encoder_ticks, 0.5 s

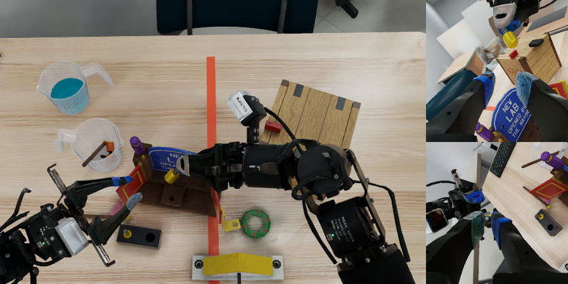R joints 9 20 -19 113 78 -7 -67, 244 43 277, 18 91 -38, 42 -42 -80, 6. L joints -10 -71 66 92 -16 11 -62, 218 116 245, 49 -87 9, -71 -46 -53, 22. Camera 1 2 865, 43 0 -90, 0 -100 0
2152,2274,1836,3330,2939,1965,1288,6,1937,1245,2800,3089,1864,2176,1348,22

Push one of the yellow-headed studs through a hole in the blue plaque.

2145,2233,1871,3326,2916,1970,1246,0,2032,1368,2801,3073,1867,2471,1340,32
